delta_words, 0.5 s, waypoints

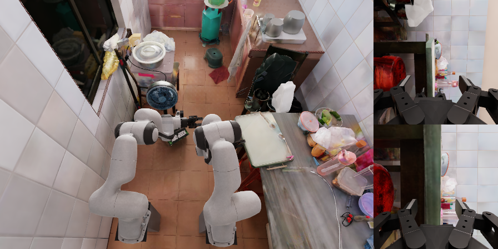R 412 1244 589, 98 0 18, 0 -100 0, 61. L 130 1221 751, 100 0 6, 0 -100 0, 75. Camera 1259, 1 86 51, 100 -2 0

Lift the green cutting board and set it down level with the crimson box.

R right 10 down 5 near 35 ccw 1 open 13 L right 41 down 8 near 8 open 1
